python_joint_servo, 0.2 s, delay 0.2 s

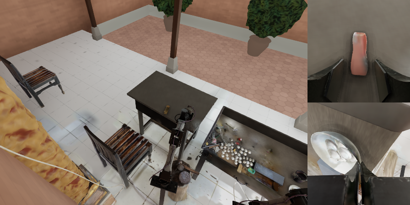R joints -74 115 76 -38 -24 26, 183 -653 22, 44 -9 -89, -89 12 -45, 2. L joints -2 155 126 10 19 7, 712 232 48, 88 -36 -31, -38 -93 -1, 53. Camera -433 259 1379, 66 21 -72, 30 -95 0
right.servo_j([-1.293, 2.008, 1.335, -0.669, -0.415, 0.460])
right.gripper.move(0.002)
left.servo_j([-0.036, 2.706, 2.196, 0.181, 0.327, 0.118])
left.gripper.move(0.053)

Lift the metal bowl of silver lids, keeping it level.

right.servo_j([-1.247, 1.897, 1.401, -0.848, -0.418, 0.446])
right.gripper.move(0.000)
left.servo_j([-0.029, 2.578, 2.063, 0.148, 0.329, 0.111])
left.gripper.move(0.054)
